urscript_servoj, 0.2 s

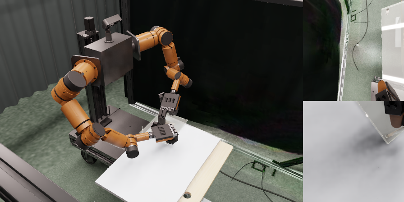R joints 139 -70 -1 45 -98 -46 -5, 504 -101 46, -5 28 -96, -98 -22 -1, 34, tips -95 -77 146, -92 -110 148, -69 -127 146, -37 -90 43, -19 -109 34. L joints -95 -80 -86 100 -61 -62 -111, 341 155 39, -9 41 -91, 72 -60 -34, 151, tips -95 46 167, -183 205 109, -159 229 106, -37 91 43, -18 109 35. Camera 1210 -1358 1351, -46 68 -56, 83 56 0
servoj([2.4241, -1.2181, -0.0246, 0.7862, -1.7178, -0.7998, -0.0867]) # right
rq_move(197) # right
set_thumb([-0.095, -0.077, 0.146]) # right
set_index([-0.092, -0.110, 0.148]) # right
set_middle([-0.069, -0.127, 0.146]) # right
set_ring([-0.037, -0.090, 0.043]) # right
set_little([-0.019, -0.109, 0.034]) # right
servoj([-1.6562, -1.3924, -1.5067, 1.7440, -1.0703, -1.0804, -1.9404]) # left
rq_move(0) # left
set_thumb([-0.095, 0.046, 0.167]) # left
set_index([-0.183, 0.205, 0.109]) # left
set_middle([-0.159, 0.229, 0.106]) # left
set_ring([-0.037, 0.091, 0.043]) # left
set_little([-0.018, 0.109, 0.035]) # left

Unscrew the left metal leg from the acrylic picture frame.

servoj([2.3064, -1.2901, 0.1235, 0.8503, -1.5390, -0.8208, -0.4035]) # right
rq_move(199) # right
set_thumb([-0.096, -0.076, 0.147]) # right
set_little([-0.019, -0.110, 0.034]) # right
set_thumb([-0.094, 0.046, 0.167]) # left
